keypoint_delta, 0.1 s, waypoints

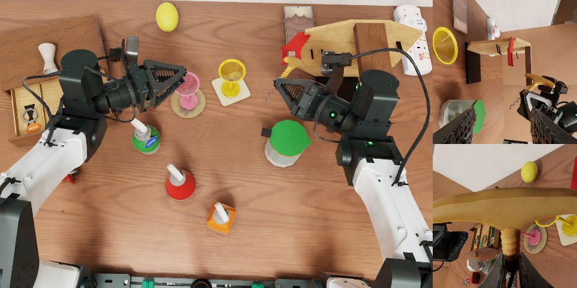R 129 646 343, -71 29 64, 57 77 29, 10. L -73 648 360, 88 19 43, 23 -97 -4, 45. Camera 869, 0 95 32, 100 0 0

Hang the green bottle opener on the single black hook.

R509527491563539542561513534 L458500497465564552423556540
